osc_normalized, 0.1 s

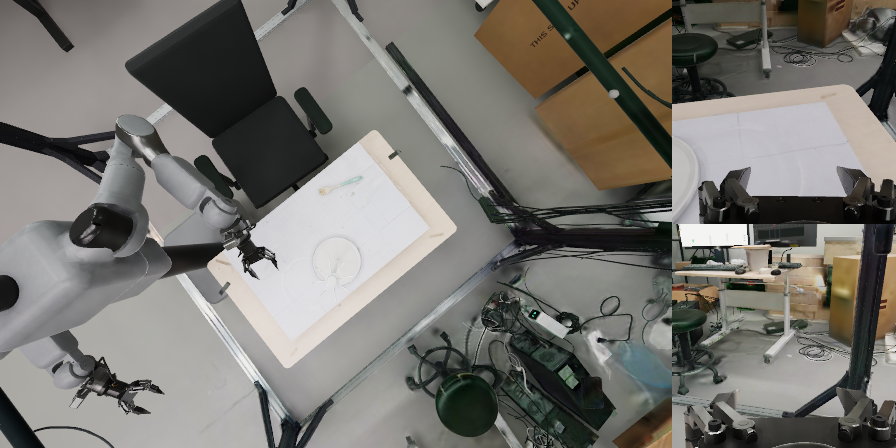R 412 -330 129, 92 25 -31, 26 -97 0, 88. L 303 326 154, 80 -20 -57, -23 -97 3, 79. Camera 353 634 1073, -4 1 -100, 63 77 -1

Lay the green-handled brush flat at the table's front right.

[0.000, 0.000, 0.000, 0.000, 0.000, 0.000, -1.00, -0.022, 0.087, -0.013, -0.001, 0.032, 0.075, -0.50]
